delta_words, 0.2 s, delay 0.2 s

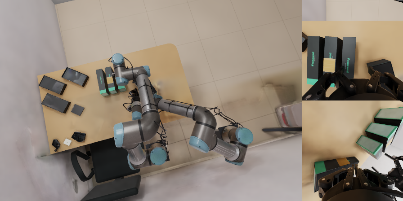R -116 1347 330, -10 61 78, -69 -61 39, 7. L -218 1320 433, -5 100 -5, 95 6 29, 87. Camera 1441, 0 98 18, 100 0 0

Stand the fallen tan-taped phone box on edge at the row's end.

R right 0 tipaway 0 close 1 L right 153 down 19 near 30 tipnear 7 ccw 13 tipleft 16 open 1
